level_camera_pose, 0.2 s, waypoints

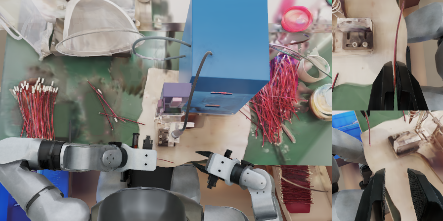R 127 776 -34, -75 58 31, 38 0 92, 23. L -4 789 -32, 58 82 -3, -6 0 -100, 2. Camera 855, 6 99 12, 100 -6 0
R532694242425558531538500592023 L499697242558582497494500400002

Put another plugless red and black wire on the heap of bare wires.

R519695238422560519524501597024 L500698242557582497495500400000
